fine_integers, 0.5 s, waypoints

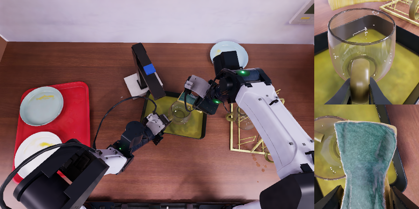R 383 -148 131, 15 28 -95, 88 -47 0, 45. L 327 -37 64, 58 -74 -35, -79 -62 0, 17. Camera 149 -1 707, 36 1 -93, 2 -100 0
38280,-14819,13140,-25270,-15179,-4201,4491,32668,-3686,6352,20123,-9774,13900,1704

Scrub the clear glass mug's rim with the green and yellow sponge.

38260,-14878,11808,-25018,-15359,-4207,0,32662,-3681,6350,20124,-9774,13898,0
